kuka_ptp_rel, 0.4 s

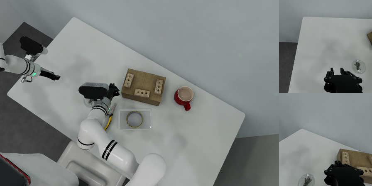R joints 58 104 -144 -98 12 72 72, 437 12 183, 68 26 -69, 42 -90 8, 4. L joints -32 -71 118 104 -59 -82 -48, 354 285 158, 25 0 -97, 0 -100 0, 29. Camera 258 -222 986, 25 13 -96, 49 -87 1

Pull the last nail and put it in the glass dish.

R: PTP_REL {A1 5.53, A2 4.29, A3 3.06, A4 4.50, A5 8.92, A6 1.41, A7 -5.89}
R: GRIP(0.0)
L: GRIP(29.0)
